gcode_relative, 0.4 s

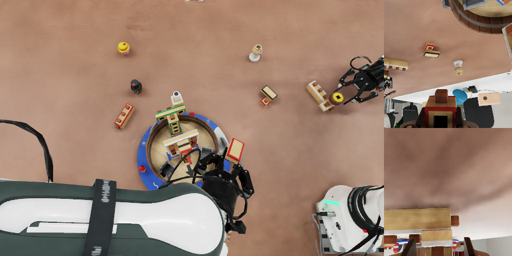R 407 -578 51, -46 75 -48, -86 -51 2, 55. L 113 -91 313, 78 -33 -54, 45 89 9, 32. Camera 0 1 849, 32 1 -95, 1 -100 0

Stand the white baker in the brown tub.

T1 G91 G1 X-2.7 Y4.6 Z-3.6 A-0.3 B0.0 C-0.1 S55.1
T2 G91 G1 X0.0 Y0.0 Z0.0 A0.0 B0.0 C0.0 S0.4
